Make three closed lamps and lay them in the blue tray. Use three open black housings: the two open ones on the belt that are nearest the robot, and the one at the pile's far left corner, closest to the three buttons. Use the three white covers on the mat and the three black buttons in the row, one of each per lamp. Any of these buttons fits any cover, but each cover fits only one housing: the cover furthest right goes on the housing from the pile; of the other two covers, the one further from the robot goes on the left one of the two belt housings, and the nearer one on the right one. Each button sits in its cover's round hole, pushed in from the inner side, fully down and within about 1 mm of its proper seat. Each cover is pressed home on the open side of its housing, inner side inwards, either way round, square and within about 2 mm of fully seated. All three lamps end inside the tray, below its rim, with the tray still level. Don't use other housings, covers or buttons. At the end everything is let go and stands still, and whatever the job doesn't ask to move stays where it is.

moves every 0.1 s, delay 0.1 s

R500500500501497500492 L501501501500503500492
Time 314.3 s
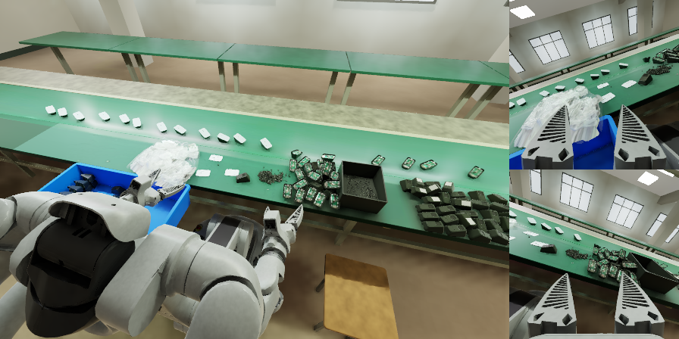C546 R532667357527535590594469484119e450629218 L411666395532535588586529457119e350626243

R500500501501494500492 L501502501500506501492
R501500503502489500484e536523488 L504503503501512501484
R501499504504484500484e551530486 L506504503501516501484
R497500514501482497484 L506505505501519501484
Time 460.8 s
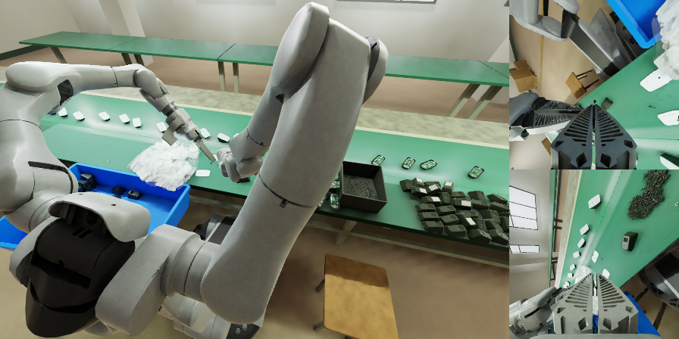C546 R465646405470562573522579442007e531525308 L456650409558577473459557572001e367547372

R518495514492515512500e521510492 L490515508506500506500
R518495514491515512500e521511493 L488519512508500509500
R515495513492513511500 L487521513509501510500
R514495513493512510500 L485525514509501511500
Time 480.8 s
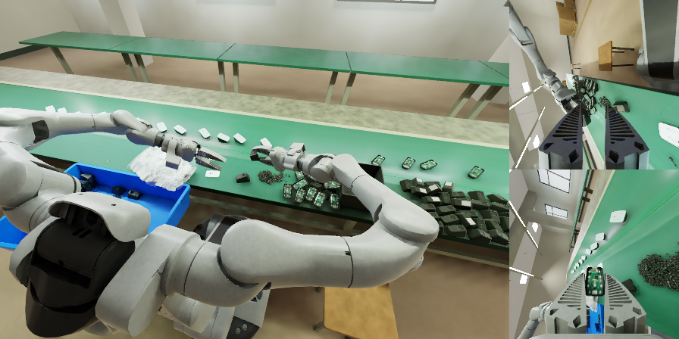C546 R500651419432535564533593484045e569600288 L466650402592538491463592515055e339571364

R477503478499492517500 L507494497487493485500
R478504479499492516500 L507495497488493486500
R480505481499493514500 L506497499491494489500
R484505485499495511500 L504498498493496492500
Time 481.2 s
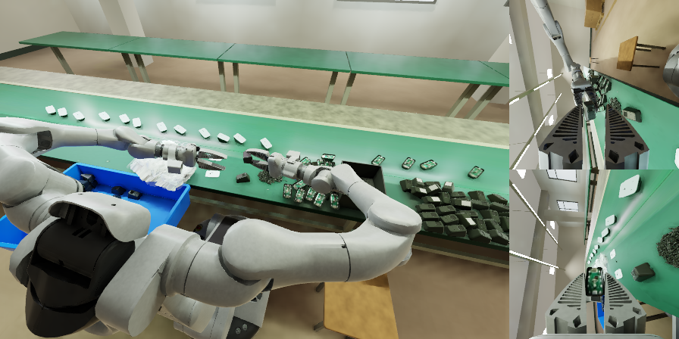C546 R491648411420517557512599487045e568605291 L469648401598518495482598498055e339577364

R487504488499496509500 L503498499495497495500
R489503490500496507500 L502499499497498497500
R490502491500497506500 L502498500498498497500e506496505
R491502492500497505500 L502498501498498497500e507494506
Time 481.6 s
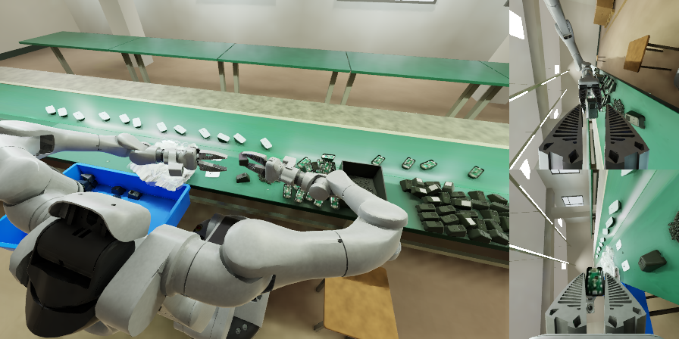C546 R487648407415506553500599488045e566608294 L470649400599512498488599491055e339579365

R493503493500498504500 L504491503
R495503495500498503500 L503493503
R495503495500498502500 L501496501
R495502495500498503500 L501497502
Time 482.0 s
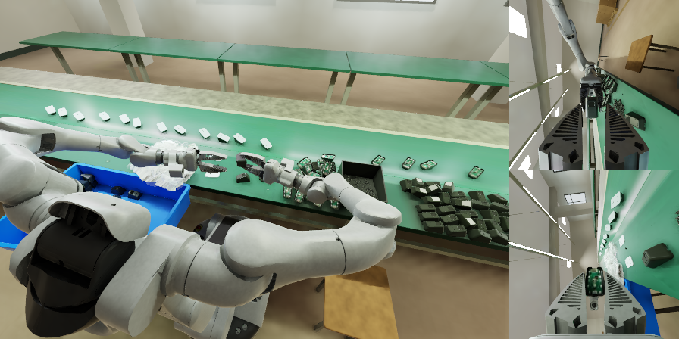C546 R485647406414501551494599488045e566610295 L470648400599511498489599490055e341578366

R494502494500498503500 L501497502e506495504
R495502494499498503500 L501498501e507493505
R496502496 L502496502
R498503498 L500498501
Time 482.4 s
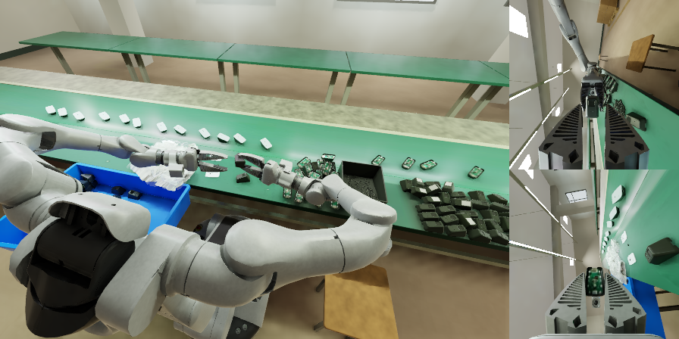C546 R483647404413498549490599488045e565612297 L471647400599510499490599490055e342577367

R499502498
R499502498
R499502498
R499502498
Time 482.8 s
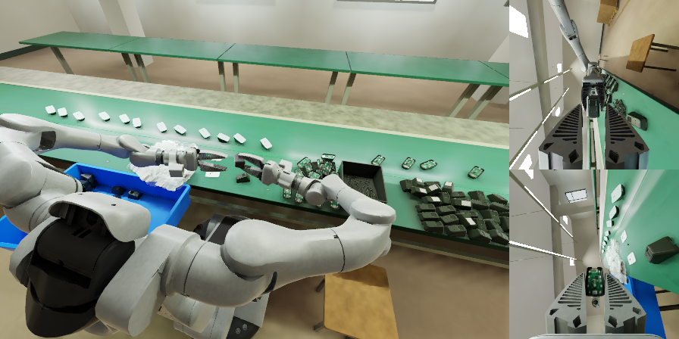C546 R483647404413498549490599487045e565612297 L471647400600510499490599490055e342576367

hold
hold
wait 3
L506501500
L511502500
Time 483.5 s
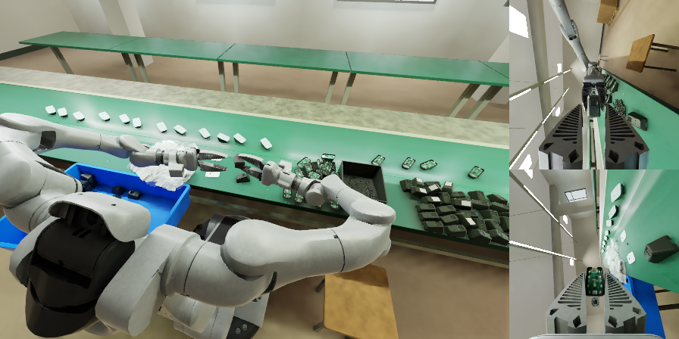C546 R483647404413498549490599487045e565612297 L471647400600510499490599490056e342576367

L515503498
L516503497
L515503496
L510502496
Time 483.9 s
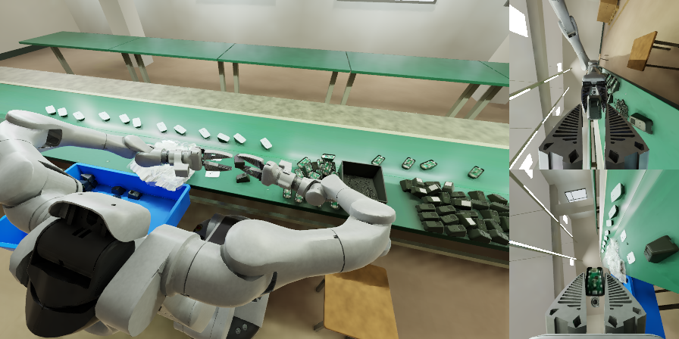C546 R483647404413498549490599487045e565612297 L476647401600510499490599490056e346576370

L507502497
L507502498
L507503498
L507503497
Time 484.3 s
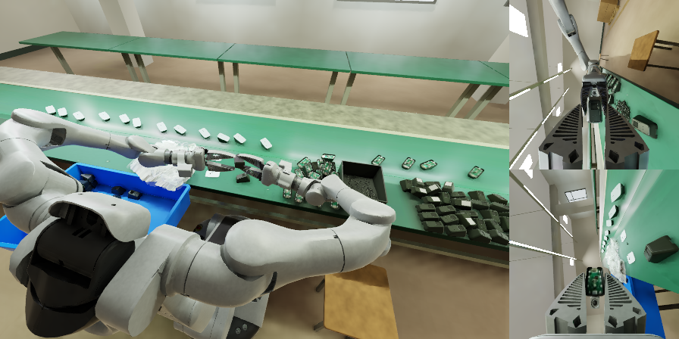C546 R483647404413498549490599487045e565612297 L479647401600509499491599490056e348576372

L505502497
L505502497
L506502498
L505502498
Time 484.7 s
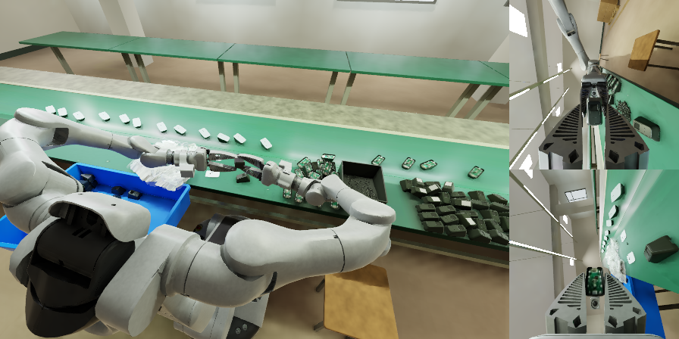C546 R483647404413498549490599487045e565612297 L481648401600509499491599490056e349576373

L503502498499500500492
L501502498499500500492
L501501498499501500484
L501501498500501500484
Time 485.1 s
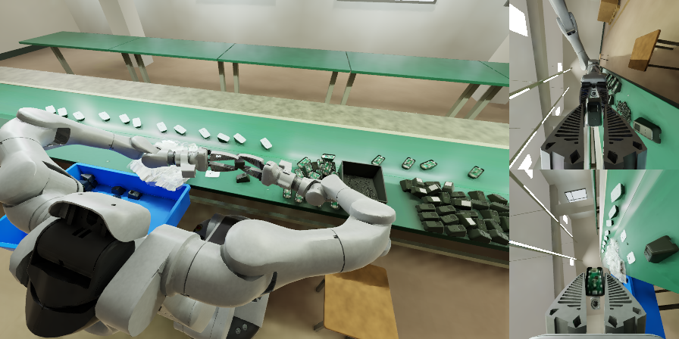C546 R483647404413498549490599487045e565612297 L482648401600509499490599490044e350576373

L501501498500500500484
L500500498500500500486
L500500498500500500492
L500500498500501500492
